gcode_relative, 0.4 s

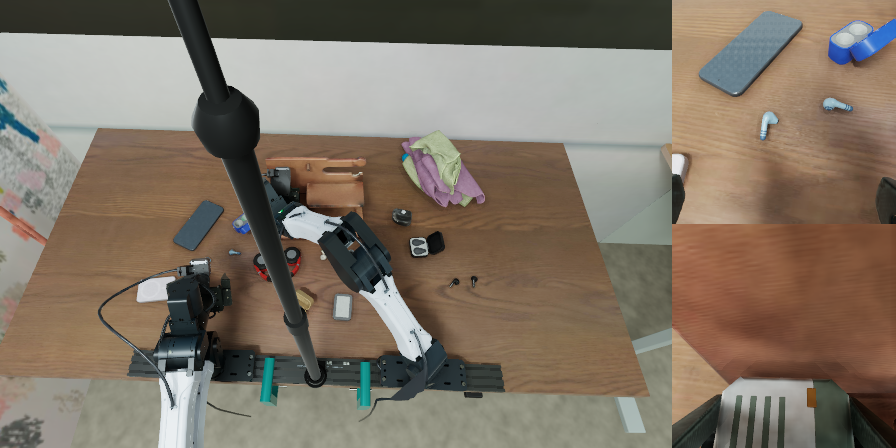R 482 128 67, 82 6 -56, 5 -100 -3, 55. L 185 285 110, 81 18 -55, 15 -98 -9, 91. Camera -152 -36 1001, 49 0 -87, 3 -100 1

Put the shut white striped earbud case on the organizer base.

T1 G91 G1 X1.2 Y-0.8 Z-0.4 A0.1 B0.0 C-0.2 S49.9
